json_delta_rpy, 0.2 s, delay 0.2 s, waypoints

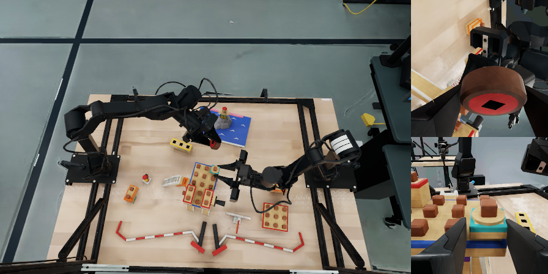R -36 -27 154, 24 97 -5, 97 -24 2, 31. L 50 -6 225, -45 -75 -48, -11 -49 86, 52. Camera -307 13 1034, 42 1 -91, 2 -100 0

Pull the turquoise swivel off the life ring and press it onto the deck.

{"right": {"position": {"x": 0.8, "y": -1.7, "z": -12.3}, "rotation": {"roll": -2.5, "pitch": 0.1, "yaw": -0.1}, "grip": 0.00}, "left": {"position": {"x": 1.0, "y": 0.2, "z": -2.7}, "rotation": {"roll": 0.2, "pitch": -0.2, "yaw": 0.1}, "grip": 0.14}}
